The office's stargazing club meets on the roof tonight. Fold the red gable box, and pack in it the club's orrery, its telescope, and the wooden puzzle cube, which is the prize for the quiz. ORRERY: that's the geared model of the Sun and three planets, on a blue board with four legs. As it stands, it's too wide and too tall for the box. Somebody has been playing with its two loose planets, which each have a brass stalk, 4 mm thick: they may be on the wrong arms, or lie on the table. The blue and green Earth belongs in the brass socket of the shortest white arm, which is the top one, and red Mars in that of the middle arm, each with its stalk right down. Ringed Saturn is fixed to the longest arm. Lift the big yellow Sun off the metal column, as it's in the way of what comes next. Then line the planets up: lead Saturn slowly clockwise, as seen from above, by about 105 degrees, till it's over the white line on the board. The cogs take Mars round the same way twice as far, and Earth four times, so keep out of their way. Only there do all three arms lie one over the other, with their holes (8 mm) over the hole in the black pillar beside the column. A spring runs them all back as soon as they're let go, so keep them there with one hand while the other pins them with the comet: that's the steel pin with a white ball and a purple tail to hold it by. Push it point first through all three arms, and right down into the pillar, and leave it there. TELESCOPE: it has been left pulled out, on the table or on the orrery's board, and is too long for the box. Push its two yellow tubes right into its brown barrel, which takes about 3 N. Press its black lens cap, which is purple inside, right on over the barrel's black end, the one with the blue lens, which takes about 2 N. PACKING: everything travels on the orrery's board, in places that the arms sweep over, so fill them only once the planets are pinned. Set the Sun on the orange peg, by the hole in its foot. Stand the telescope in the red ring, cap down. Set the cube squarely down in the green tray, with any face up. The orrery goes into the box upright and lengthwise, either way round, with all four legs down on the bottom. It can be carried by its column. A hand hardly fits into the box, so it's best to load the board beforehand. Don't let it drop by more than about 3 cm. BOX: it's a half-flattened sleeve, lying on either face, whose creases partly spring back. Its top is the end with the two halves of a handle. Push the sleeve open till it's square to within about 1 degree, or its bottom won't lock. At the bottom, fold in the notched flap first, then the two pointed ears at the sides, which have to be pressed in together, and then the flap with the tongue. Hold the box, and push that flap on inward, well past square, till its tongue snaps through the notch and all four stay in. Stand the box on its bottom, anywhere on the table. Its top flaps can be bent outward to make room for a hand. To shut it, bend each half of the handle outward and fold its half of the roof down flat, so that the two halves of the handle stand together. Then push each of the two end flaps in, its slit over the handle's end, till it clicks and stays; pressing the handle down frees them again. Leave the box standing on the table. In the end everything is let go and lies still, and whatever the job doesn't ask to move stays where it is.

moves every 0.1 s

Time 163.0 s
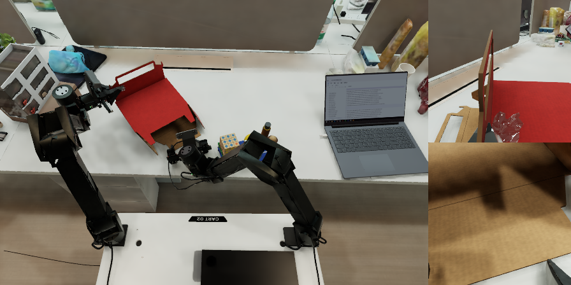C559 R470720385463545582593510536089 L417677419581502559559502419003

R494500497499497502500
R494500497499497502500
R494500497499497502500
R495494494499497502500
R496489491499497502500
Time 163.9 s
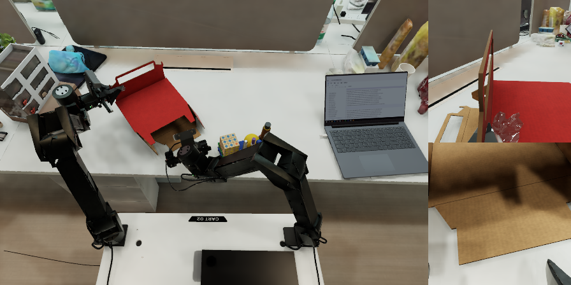C559 R469709377459550576591511541089 L417677419581502559559503419003

R502424522505500503500
R506432532506496502500
R513446549506488501460
R516453561507482501460
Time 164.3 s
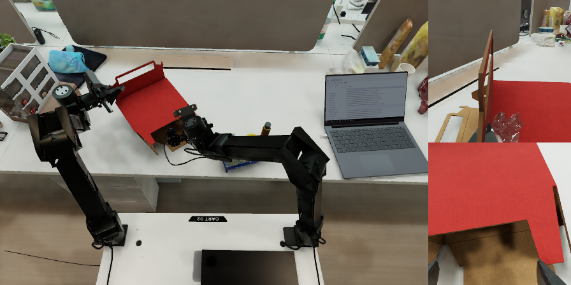C559 R471691389451550571585512551066 L417677419581502559559503419003

R517463567508476501460
R516472567509472500460
R513492562509467499460
R513505558510464499472
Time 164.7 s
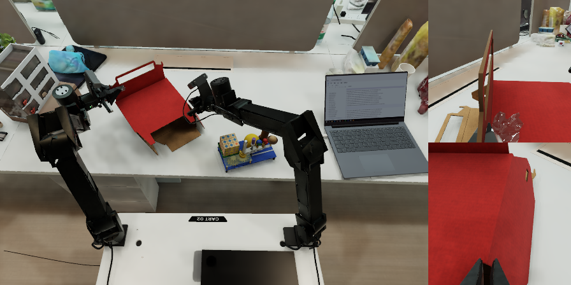C559 R479690415428549550562512578004 L417677419581502559559503419003

R510522546510463499491
R508534535510463499500
R503544520510467500500
R502549512510471500500
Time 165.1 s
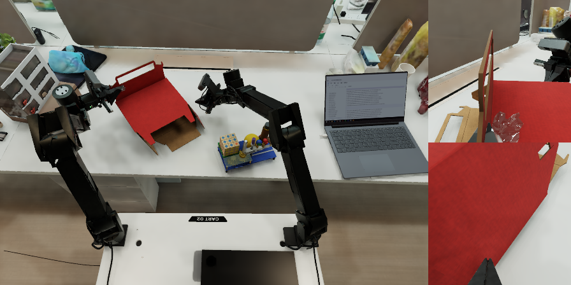C559 R482710427414548515523511597000 L417677419581502559559503419003

R495537505510480500500
R492526500509487501500
R487504499510494502500
R487498498508498501500
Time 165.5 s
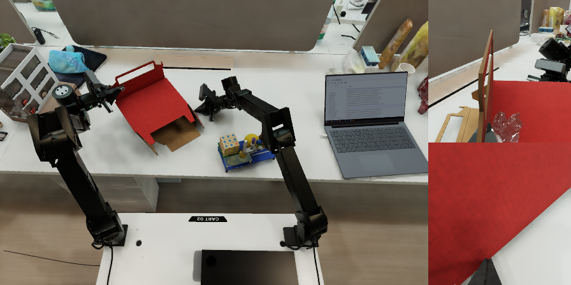C559 R480721425411545504508507599000 L417677419581502559559503419003

R485498495506500499500
R481498492505500498500
R480498489503500498500
R481498488503500499500
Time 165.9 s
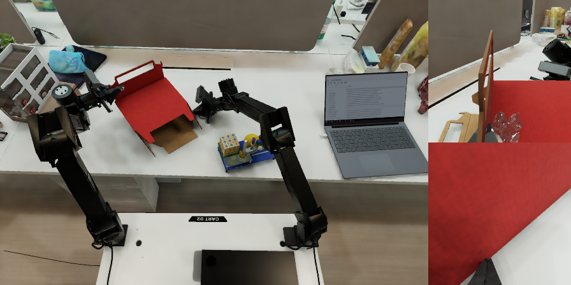C559 R477721423411546505508504600000 L417677419580502559559503420003

R481498488
R480498487
R483498490
R488498493
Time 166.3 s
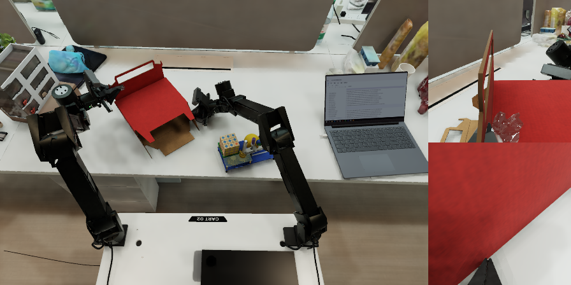C559 R473721421411545506508504600000 L417677420580502560560503420003

R491498495
R491498495
R491498495
R491498495
R491498495
R491498495
R492498495 L502500501
R492498495 L504500502
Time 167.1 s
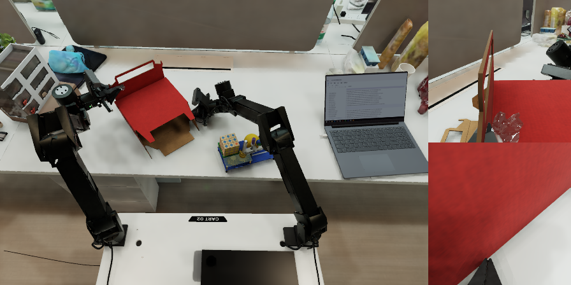C559 R473721421411545506509504600000 L417677420580502560560503420003

R491498495 L505500503
R491498495 L505500503
R491498495 L503501502
R492498495 L501501501
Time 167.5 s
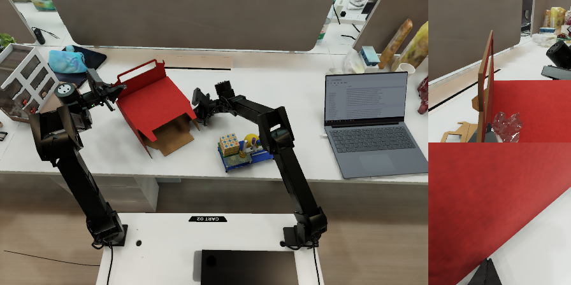C559 R473721421411545506508504600000 L419676421580501559559504420003

R491498495
R491498495
R492498495
R492498495
R492498495
R491498495
R491499495 L499504500
R491498496 L500506501
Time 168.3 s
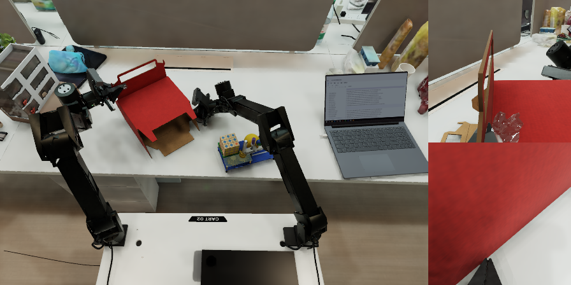C559 R473721421411545506509504600000 L419676421581502559559504419003

R498489500 L500505500
R505481505 L500504500
R510464508502503498520 L500503499
R514447512504507498520 L499503500
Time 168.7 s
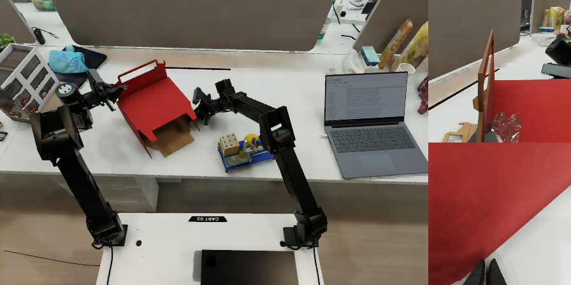C559 R476717419413549504510510599012 L419677421581502559559503419003

R514428515506514497514 L498503500
R512420513506518496500 L498502500
R506425503504522494540 L498502500
R501432495502524493540 L498502500
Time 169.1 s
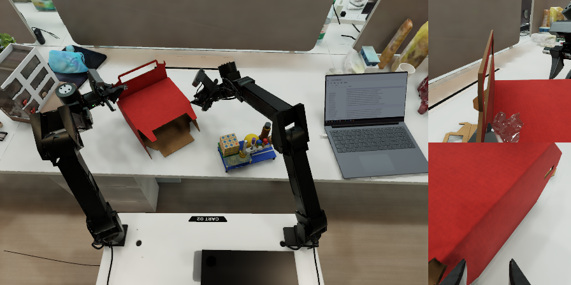C559 R480694420421557522532508594043 L419677421581502558558503419003

R488449479501525492531 L498502500
R475461464501525494512 L498502501
R467472457502525494500 L498502502
R471474463503527494500 L498502502
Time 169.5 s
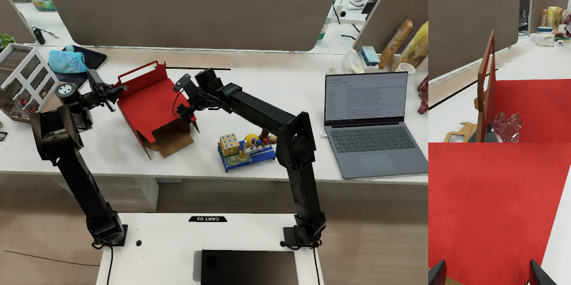C559 R469687401438569538557507582064 L419677420581501558558504419003

R472480474504527495525 L498502501
R470488479503524496525 L499501501
R473492488503520498514 L499501501
R478496493503517498500 L499502501
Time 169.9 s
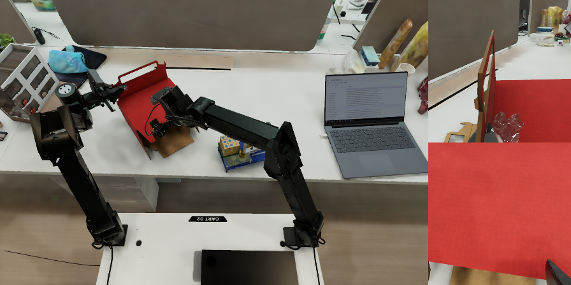C559 R457688389455575549575502566089 L419677420581501558558504419003

R490490503505512500500 L498502501
R499484509506507502500 L499501501
R501481512506504504500 L499501501
R500480513507503504500 L499502501
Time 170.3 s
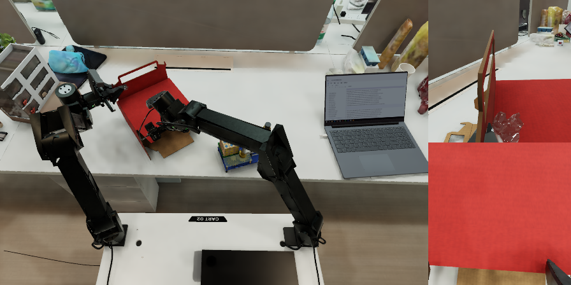C559 R456690388460576551579500562089 L419677420581501558558504419003

R500480513507503504500 L499501501
R498479511507502504500 L499501501
R499482508505502503500 L499501501
R500487506503501502500 L499501501
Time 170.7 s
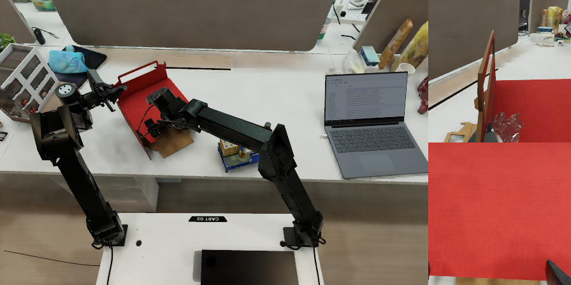C559 R456687390459573555580500560089 L419677420581501558558504419003

R500493503 L499502501
R500497502 L499501501
L499501501
L499501501
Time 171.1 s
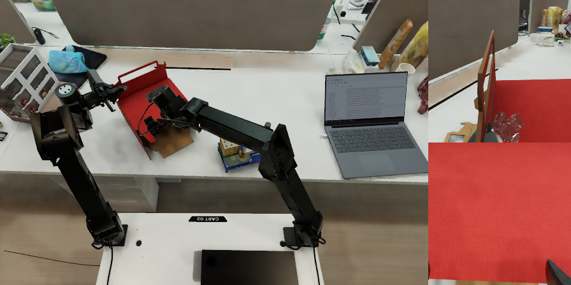C559 R456685391459572556580500560089 L419677420581501558558504419003

L499501501
L499502501
L499501501
L499501501
L499502501
R502507500500501500500 L499501501
R504512500500502501500 L499501501
R505518502501503501500 L499501501
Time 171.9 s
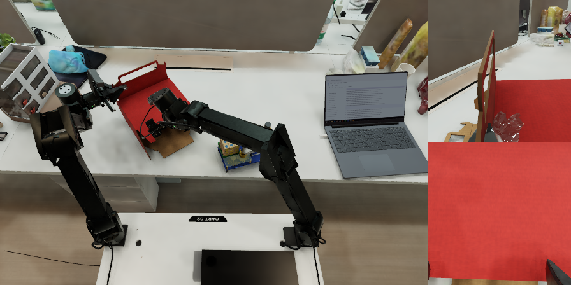C559 R457689390460573556581499559089 L419677420581501558558504419003

R504519504501504502500 L499502501
R498518508501503503500 L499501501
R495520511 L499501501
R493519512 L499501501
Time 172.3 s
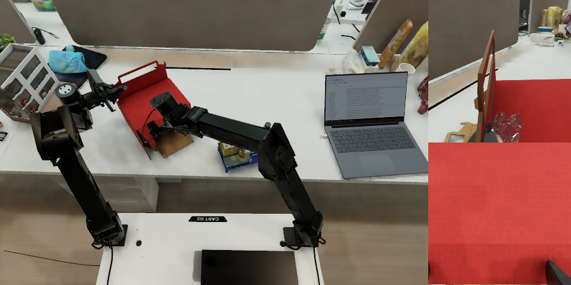C559 R456694393460570559582499557089 L419677420581501558558504419003

R492516510 L499502501
R497511504
R502511500
R516512492
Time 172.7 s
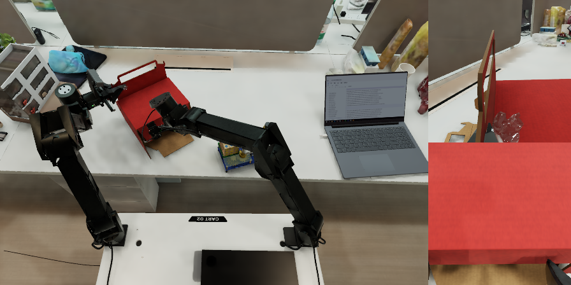C559 R457698394460571558582500557089 L419677421581501559559504419003

R528509486
R521497489
R519499497
R525510498
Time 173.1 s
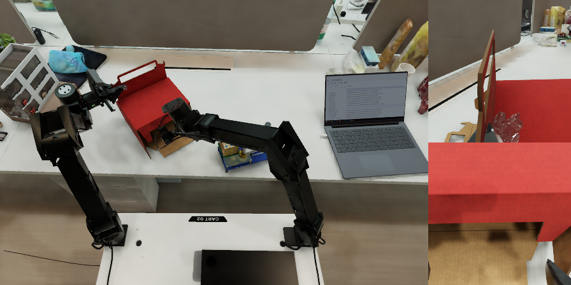C559 R467700390461571558583500556089 L419677421581501559559504419003

R529513500
R523518503
R517525503
R508523500
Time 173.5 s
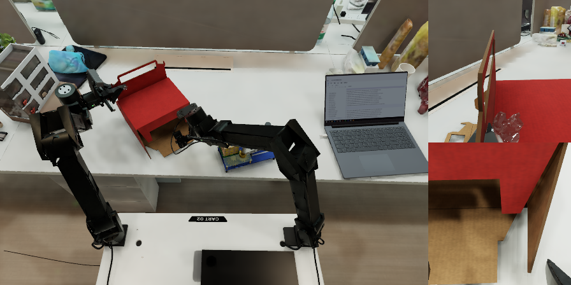C559 R477708392461572558583500556089 L419677421581501559559504419003

R494519497
R482522494
R474519490
R469510491
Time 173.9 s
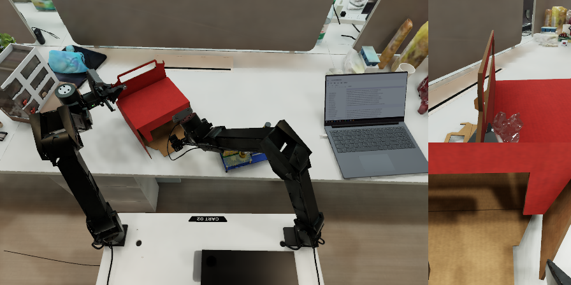C559 R471712391460569560583499556089 L418677421580501560560504420003

R469511495496499500500 L501501499
R472508500 L502501499
R480501499 L502501499
R489499493 L501501499
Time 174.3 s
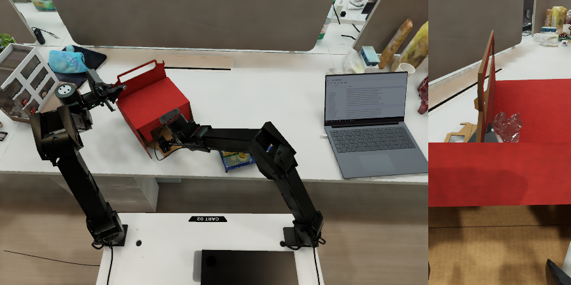C559 R461712390459570558582500557089 L418677421580501560560504420003

R495493480 L501502499
R497488470 L502502499
R498488472 L502501499
R489489477 L501501499
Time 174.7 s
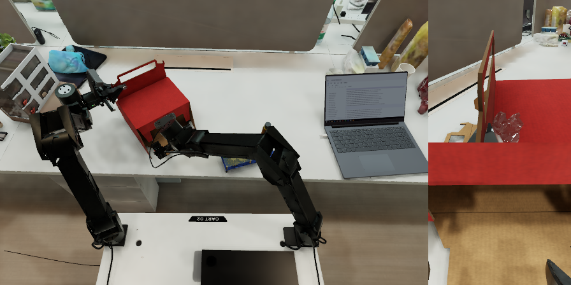C559 R458708381459571558582500557089 L418677421580501560560504420003

R482492479 L501501499
R476491477 L501502499
R476508478 L502502499
R478524482 L502501499
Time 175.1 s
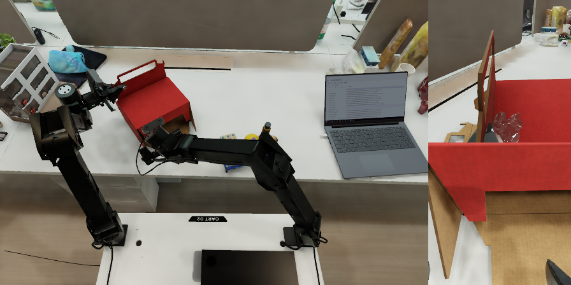C559 R449706373459570558582500557089 L418677421580501560560504420003

R487523489 L501501499
R503520501499503500500 L501501499
R515518512500504501500 L502502499
R523515519500508500500 L502502499
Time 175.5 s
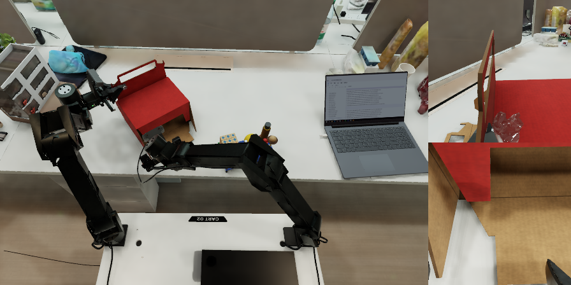C559 R450714373462572558583499555089 L418677421580501560560504420003

R524504523500511501500 L501501499
R516497517501510502500 L501501499
R511497515501509501500 L502502499
R509499515500508501500 L502502499
